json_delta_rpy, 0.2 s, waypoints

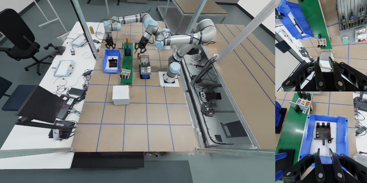R 775 39 162, -5 34 -94, 99 12 -1, 37. L 438 293 341, 47 38 -80, -87 34 -35, 38. Camera 461 1142 1032, -4 -49 -87, -100 0 5

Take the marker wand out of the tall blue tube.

{"right": {"position": {"x": -3.2, "y": -6.3, "z": 23.4}, "rotation": {"roll": 0.9, "pitch": -0.5, "yaw": -1.5}}, "left": {"position": {"x": 0.5, "y": -6.7, "z": 0.1}, "rotation": {"roll": 2.9, "pitch": 0.6, "yaw": -6.7}}}
